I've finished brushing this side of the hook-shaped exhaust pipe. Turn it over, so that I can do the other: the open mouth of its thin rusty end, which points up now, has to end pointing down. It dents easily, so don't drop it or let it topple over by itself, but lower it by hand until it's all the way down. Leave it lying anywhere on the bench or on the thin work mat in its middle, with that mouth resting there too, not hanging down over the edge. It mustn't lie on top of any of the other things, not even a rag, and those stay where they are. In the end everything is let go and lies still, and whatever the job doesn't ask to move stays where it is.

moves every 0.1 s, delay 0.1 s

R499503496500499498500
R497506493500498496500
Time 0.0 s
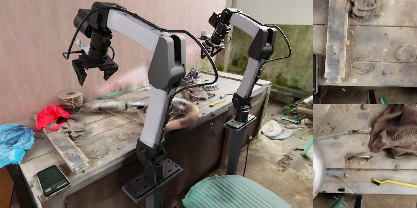C523 R573552554467588534573500569094 L444554432468589533573501568094

R494513483501495492500
R492518474502493488500
R493520468505491486500
R495516467508491486500
R498515468510491486500
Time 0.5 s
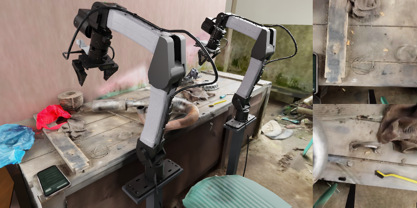C523 R568560545475592529562492578094 L444554432468589533573501568094

R497514471511490486500
R497516472512489486500
R497515472512489487500
R497515472513488488500
R496513473514487490500
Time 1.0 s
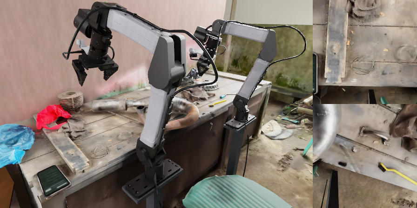C523 R564569529486593534538474589094 L444554432468589533573501568094

R496512472515486491500
R496511473515485492500
R495511473515485493500
R495512474515485493500
R494514473515485493500
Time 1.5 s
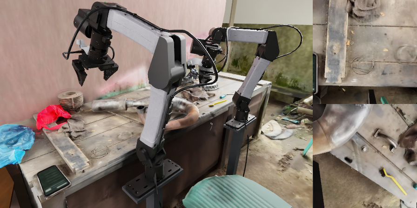C523 R560576514487589543508458590094 L444554432468589533573501568094

R493515473515485492500
R494516473516486493500
R495516473517486494500
R496517473518486495500
R496517474518487496500
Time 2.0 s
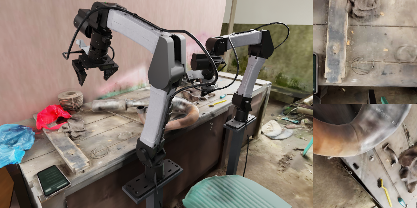C523 R556583499483584552480445581094 L444554432468589533573501568094

R497518475519487498500
R497519476519487499500
R498521477521487501500
R497522479522487502500
R497524481523487504500
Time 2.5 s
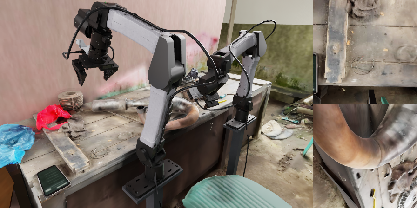C523 R555594485474574563460433562094 L444554432468589533573501568094

R497525483523487506500
R496525488524487509500
R496524492523488510500
R495515498518491510500
R494510501516492510500
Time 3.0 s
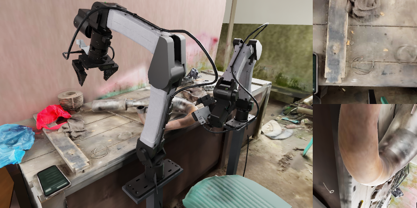C523 R555608477460555573454419536094 L444554432468589533573501568094

R494507503514492510500
R496507504515492509500
R497506505514492507500
R497503504512493506500
R497500504511493506500
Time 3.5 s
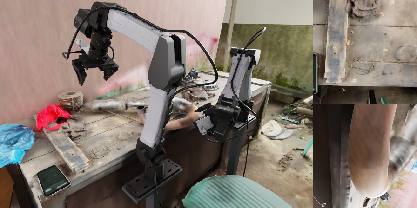C523 R554615476451543576459412523094 L444554432468589533573501568094

R498500505511493505500
R499500505511493504500
R499500506511494504500
R499498504510494503500
R499496504509495502500
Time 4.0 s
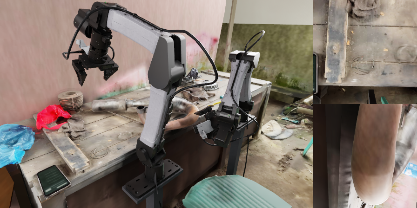C523 R553618477446536576463409517094 L444554432468589533573501568094

R500493503508496501500
R500492503508497501500
R501493504508497500500
R501492504508497500500
R501492504507497499500
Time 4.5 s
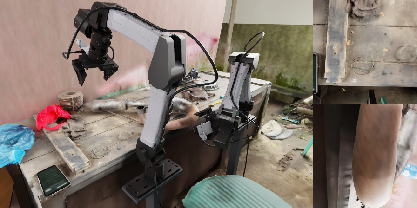C523 R552619477443533575465407515094 L444554432468589533573501568094

R502492504507498498500
R503494505506499498500
R502496504504500498500
R502498503
hold
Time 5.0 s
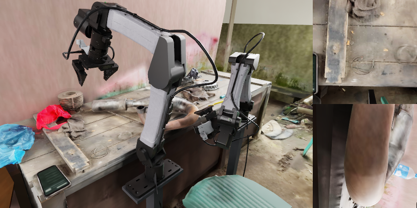C523 R552617478442529576465407509094 L444554432468589533573501568094

hold
hold
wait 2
R496503505 L497499502501499501500
R492505511 L494499504502498502500
R484509520 L485497510504496505500
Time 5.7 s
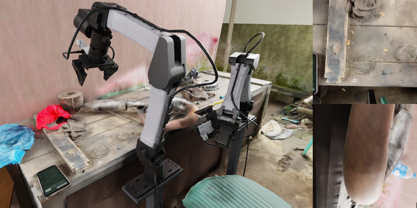C523 R553617479442528576464407507094 L444554432468589533573501568094

R476511524 L476496516506493508500
R471510522495498503500 L468495524509491510500
R468507515494496505500 L463494531512490511500
R468505506494495507500 L462492536514490512500
R468503502495495507500 L462490539515489513500
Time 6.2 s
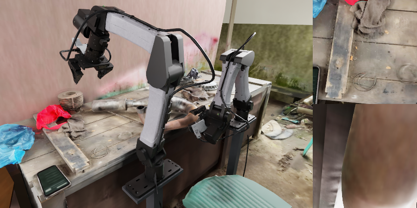C523 R549622492446529579458409505094 L436553437458583536568502573094

R472500497495496507500 L464487543517490513500
R476496495495497508500 L466486545518490513500
R479493492495497509460 L468486546519490512500
R483492492495498509460 L471485547520491511500
R487493493495499507460 L475485549521492510500
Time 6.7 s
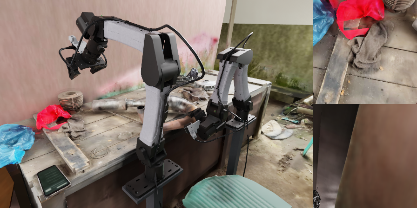C523 R544622495443527578461408503066 L426552452445571544561498579094

R493504494493499501481 L478484550521492510500
R493504494493499501481 L483484551522493509500
R493504494493499501481 L486483551523493509500
R493501494492500501490 L490484550523494508500
R494498494490500501490 L493484550524494507500
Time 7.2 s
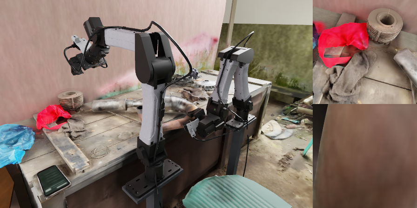C523 R543621495442526577463407504055 L422551469438557553557486581094

R495490496485500502490 L496484550524495506500
R496482499481500502490 L500484550525495505500
R498472504477500503490 L504484548525496504500
R498468506475500502490 L507485547525497503500
R498467509474500502490 L510485545525497502500
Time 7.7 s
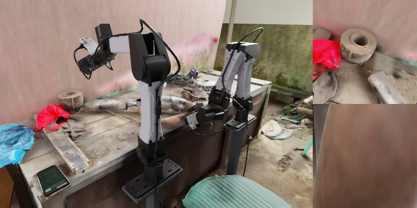C523 R542616495442541571462410521055 L424551488434542563555470578094

R498467511474501502490 L513486544525498501500
R498468514474500501490 L517487542525499500500
R499468516475500501490 L520488540525499499500
R498467518474500501490 L523489538525499498500
R497467520474501501490 L525490536525500498500
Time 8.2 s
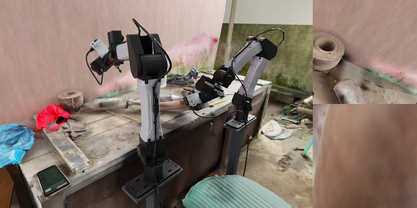C523 R542603502442561553463422550055 L432551504436527571556452568094

R498468522474500500490 L527491534525500497500
R497468523474499500490 L528492532524501496500
R497470524474499500490 L530492529524501495500
R497471524474498500490 L532492527524502495500
R497473524474498501490 L534494524523502494500
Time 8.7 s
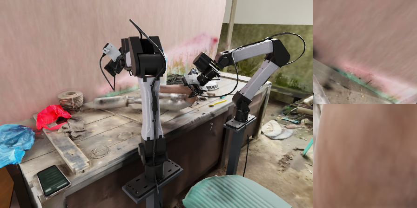C523 R542592514444576532465443574054 L444552517439514578555436554094

R497474525474498501490 L535495523523503494500
R497476526474498501490 L536496520522503493500
R496477526474497502490 L537496518522503492500
R496478526474497502490 L538497515522504491500
R495478526475497503490 L539498513521504491500
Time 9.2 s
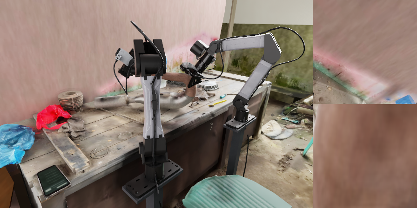C523 R543584528445583507466470589054 L460554526445502583551422536094

R495481527475498503490 L540500510520504490500
R495483527475499503490 L541501509520505490500
R495486520479499503490 L541501506520505489500
R495489513484499503490 L541502504519505489500
R496491504490499503490 L541503502518506489500
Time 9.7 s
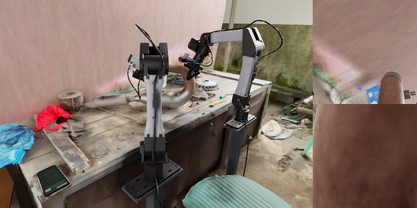C523 R542580541445582485466495594054 L477557530451491587544412516094

R495492500493500503490 L541503500518506488500
R495492497495500503490 L540504498517506488500
R495492497495500503490 L536505497516506489500
R495492497495500503490 L528503496513505491500
R495492497495500503490 L522503495511504492500
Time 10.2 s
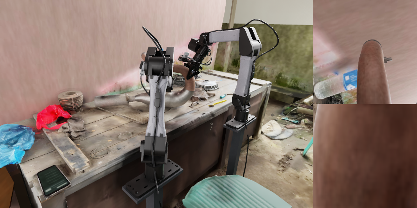C523 R542580543445582482466498594054 L493560531457483589533406498094

R495492496496500503490 L518502495510503492500
R495493495496500503490 L517502496509503493500
R496493495497500503490 L516505497507503494500
R496494496497500503490 L514506497505503496500
R496494495497500503490 L511506497504502496500
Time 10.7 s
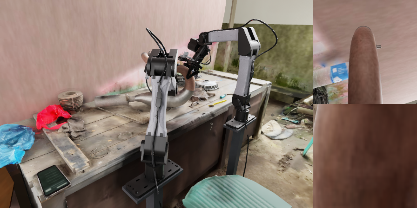C523 R542580543446582481466500594054 L499560530458478588526404488094

R497494496498500503490 L511506497504502497500
R497494496498500503490 L511506497504502497500
R497494496499499503490 L512508498504503497500
R497495496499499503490 L510507498503502497500
R497495496499499503490 L507506499502502498500
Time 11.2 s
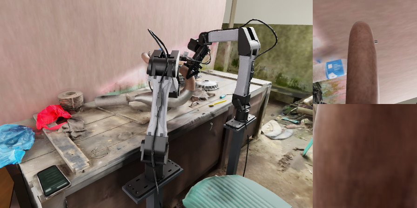C523 R542579543445581480468501595054 L502561530459476588522404484094

R498495496500498503490 L505505499
R498496497 L504505499
R498496497 L504505499
R499496498 L504505499
R499497498 L504505500
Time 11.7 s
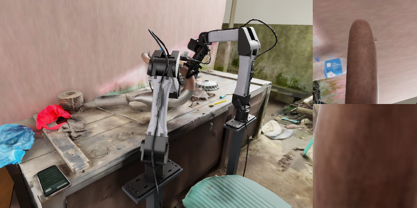C523 R542579543444580479468502595054 L503561529459476588521404483094

R499497499 L504504500
R499498501503499501490 L502502500
R499498503504499501490
R498499504504499501490
R498499504504499501490
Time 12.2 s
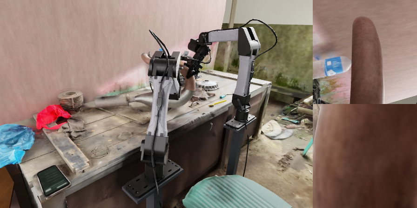C523 R542579541444579477468505594054 L504562529460475588521404482094

R499499504504499501490
R499499504503500500490
R499499504503500500490
R499499504
R499499504 L499498505
R499499504 L497496510499500500500
R499499503 L493493519498500500500
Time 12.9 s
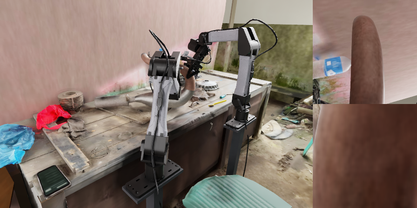C523 R542579541444579477466504594054 L504563529460475588521404482094

R499499503 L491488528497500500500
R499499503 L488485534497501500500
R499499504 L485488536496501500500
R500499504 L485495533495501501500
R500499504 L489499530494501501500
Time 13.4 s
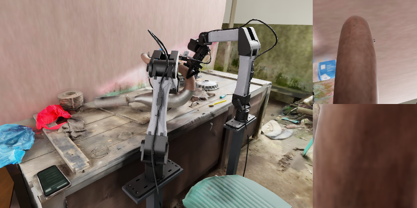C523 R542579541444580477466504594054 L501558538459475588519404482094

R500499504 L493501523495502501500
R500499504 L495499518496502501500
R500499504 L495498512497501501460
R500499503 L495497509498501501460
R500499503 L495496507498501501460
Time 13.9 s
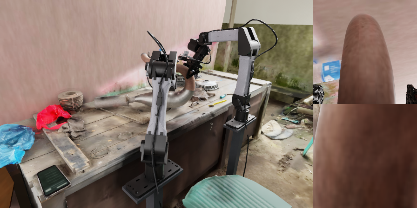C523 R542579541444580477466504594054 L500559543460478589519403485065

R500499503 L495495507499501501463
R500499503 L495495507499500501473
R500499503 L495497507498500501481
R500499503 L495497506498500501481
R500499503 L495497505498500501481
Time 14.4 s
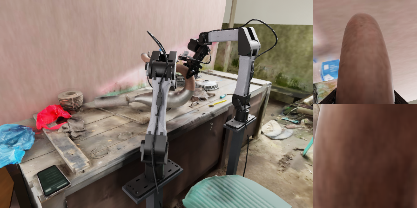C523 R542579541444580477467504594054 L500558544461478589519403485037

R500499502502500500540 L495497504
R500499502502499500540 L495497503
R502502500500500499529 L495497501
R509520493491502492500 L494497497
R510531493488503489500 L494497497502497500490
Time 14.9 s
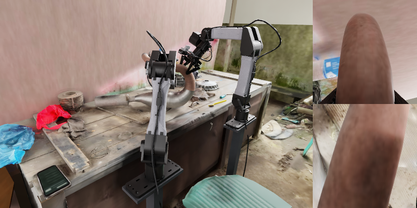C523 R539570544437576485464488593093 L500558546463480591520403487037

R510530493488503489500 L494497497502497500490
R509527493489503490500 L494497497502497500490
R514510497492503492500 L495497497
R518492501495503495500 L495498497
R523476506498502497500 L495497497
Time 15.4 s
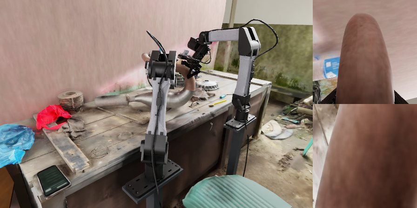C523 R541577542443579478464500593093 L500558546463480591520403487037

R525464511 L495497497
R527460509503501501500 L496489498503498500490
R528461504504501501500 L496480498505498499490
R531466503506505499500 L496466500507498499490
R533467505510510499500 L497452501509498499490
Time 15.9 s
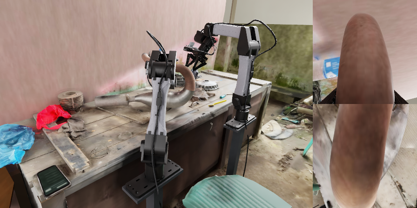C523 R550566547442580482470500595093 L500558546462480591520403487037

R538471509512516497500 L498441502507501499490
R543471512514520496500 L498430501506503499490
R545475515513524494500 L497430489504510501490
R532483511509518495500 L501431485507511501490
R520489507506512496500 L506431482510510501490
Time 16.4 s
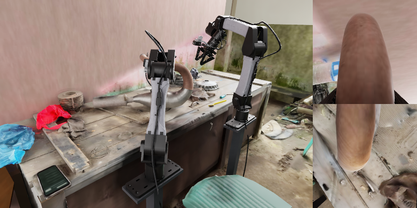C523 R563558551443582502489490599093 L497558550462489592519402496037

R510493503504506498500 L510431482512508500490
R507493502504504499500 L513430481514507500490
R506492501504503499500 L513430481514506500490
R506492501504503499500 L513430481514506499490
R505492500504503500500 L512431481514505499490
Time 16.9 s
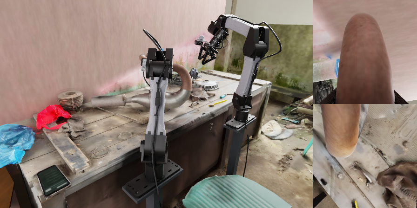C523 R565558552446584506494489599093 L495559550465492593520402499037

R504492500504502500500 L511432482515504499490
R515491506505509499500 L508431475513511499490
R513494507503508499500 L506432476514510499490
R519495510503512498500 L502433469512516500490
R521497510503513497500 L494434466512519500490
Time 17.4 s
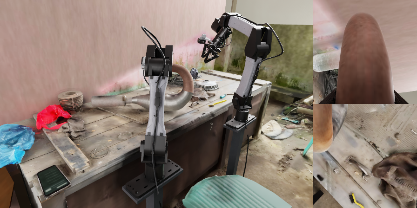C523 R570555553447584514502485599093 L498559546473500596522403506037

R517498509502511497500 L493432471515515499490
R509499506502507498500 L494432479517509499490
R505500505501504499500 L494433477516511500490
R503501504 L500431480519511500490
R502501504 L503429481520509500490
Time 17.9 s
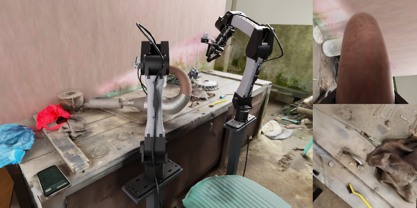C523 R575554555452585521513483598093 L494560539488509599522403511037

R503500504501503500500 L497431476518512502490
R502500504 L498429480519510501490
R502501504 L499429482520508500490
R500501503 L494432477518511502490
R500502504 L490434469516517504490
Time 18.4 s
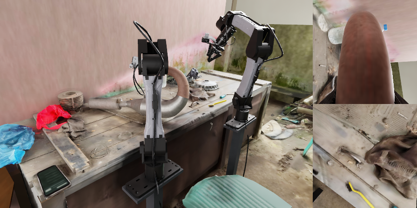C523 R576554555453585523515483597093 L492560534499514599523404514037

R499502503 L492433471516515503490
R499502503 L489437468514517504490
R499502503 L490443468513519506490
R499502503 L492449464511524509490
R499502503 L491454461509525511490
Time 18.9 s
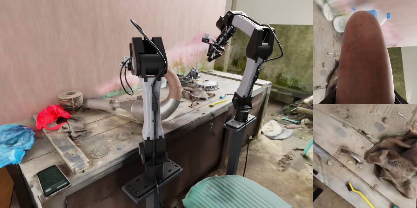C523 R576554555453585523516483597093 L483559524515520597525404516037

R499501503 L492462461507525513490
R499500502 L493469464506525514490
L495478469504524516490
L495485474503523517490
L505492486501519518490
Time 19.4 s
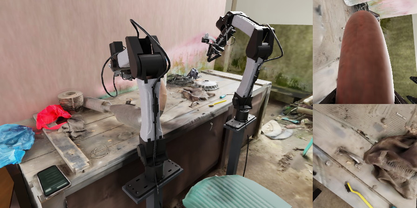C523 R576554556452585524516482597093 L477562509537530588536408516037

L512500498500516518490
L520506510500512517490
L522511520500508516490
L527514527500507514490
L528516530499505513490
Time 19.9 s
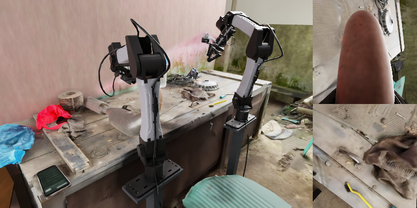C523 R576554556452585524516482597093 L482569505543545578551416520037

L527517531497504514490
L526520533495502515490
L525525535493502516490
L525529534492502518490
L524534533491501519490
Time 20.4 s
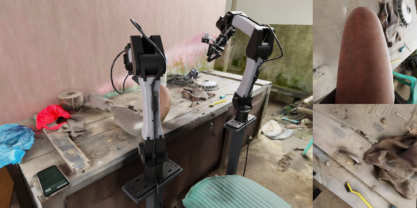C523 R576554556452585524516482597093 L494576512539557573563426523038

L523538531490501520490
L521542529489501521490
L519544528489501521490
L517546526489501522490
L514546523489501521490
